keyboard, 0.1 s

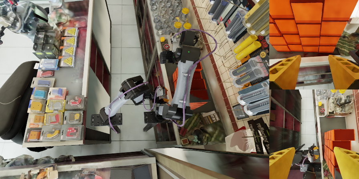R 225 680 442, -3 88 48, 100 1 5, 93. L 257 974 322, 98 21 5, 5 -1 -100, 65. Camera 994, 2 94 35, 100 -3 0

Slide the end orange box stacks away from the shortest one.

L> d10 f1 s4 l1 x1
